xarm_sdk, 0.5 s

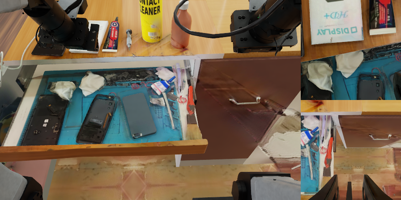R 274 -225 249, 53 0 -85, 0 -100 0, 28. L 391 157 175, 48 -6 -88, -15 -99 -2, 94. Camera -92 -30 545, 62 0 -79, -3 -100 -2
right.set_servo_cartesian([273.7, -225.2, 248.6, 179.7, -31.8, 0.2])
right.set_gripper_position(246)
left.set_servo_cartesian([390.5, 156.5, 174.9, -178.8, -28.7, -9.2])
left.set_gripper_position(811)

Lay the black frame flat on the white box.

right.set_servo_cartesian([273.5, -225.2, 248.5, 179.7, -31.7, 0.3])
right.set_gripper_position(245)
left.set_servo_cartesian([258.5, 138.9, 137.6, -180.0, -29.1, -12.1])
left.set_gripper_position(817)
